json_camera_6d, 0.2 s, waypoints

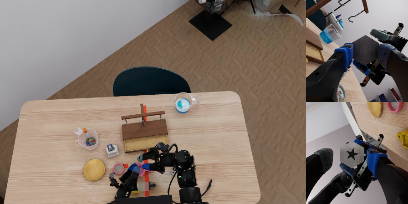R -44 253 1139, -95 18 24, 30 70 65, 50. L -73 274 1135, 41 -90 14, 34 1 -94, 38. Camera 1299, -1 -44 -90
{"right": {"position": [-0.044, 0.253, 1.139], "rotation": [0.053, -0.690, 0.721, 0.300, 0.700, 0.648], "gripper": 0.050}, "left": {"position": [-0.073, 0.274, 1.135], "rotation": [-0.844, -0.437, -0.309, 0.341, 0.007, -0.940], "gripper": 0.038}}

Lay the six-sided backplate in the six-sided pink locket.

{"right": {"position": [-0.050, 0.260, 1.138], "rotation": [0.050, -0.690, 0.722, 0.301, 0.700, 0.647], "gripper": 0.051}, "left": {"position": [-0.073, 0.274, 1.135], "rotation": [-0.844, -0.438, -0.309, 0.340, 0.007, -0.940], "gripper": 0.033}}
